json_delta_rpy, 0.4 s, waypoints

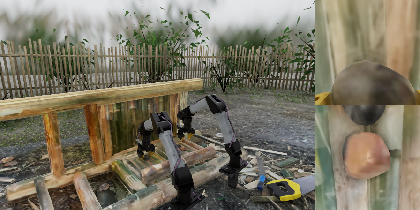R 426 -257 200, 17 -3 -99, -9 -100 1, 79. L 482 92 140, 16 -5 -99, -10 -99 3, 57. Camera -466 773 781, 75 -62 -22, -64 -77 0

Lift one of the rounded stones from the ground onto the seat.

{"right": {"rotation": {"roll": -0.2, "pitch": 0.5, "yaw": 0.1}}, "left": {"position": {"x": -4.4, "y": 1.0, "z": -38.0}, "rotation": {"roll": 1.0, "pitch": 1.4, "yaw": 0.3}, "grip": 0.55}}
